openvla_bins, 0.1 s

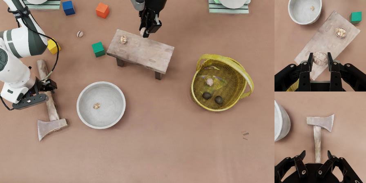R -410 14 993, 0 31 95, -95 31 -10, 88. L 26 -223 840, -24 57 78, -34 -80 49, 35. Camera 1033, -1 -31 -95

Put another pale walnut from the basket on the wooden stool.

128 128 128 128 128 128 255 125 130 135 128 124 131 0
